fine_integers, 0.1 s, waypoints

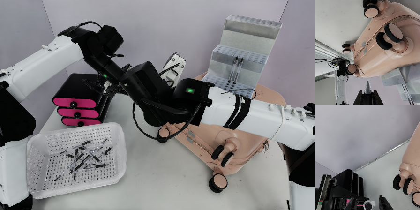R 283 27 372, 96 9 -26, -8 -81 -58, 26. L 322 85 300, -2 -67 -74, 94 -27 22, 8. Camera -176 8 685, 76 1 -65, 3 -100 2
28263,2735,37187,-21157,5957,-15762,2571,32191,8455,29982,20506,14106,-5668,834

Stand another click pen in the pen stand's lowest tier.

28247,2898,36751,-21207,6010,-15880,2610,32196,8543,30016,20528,14009,-5621,0
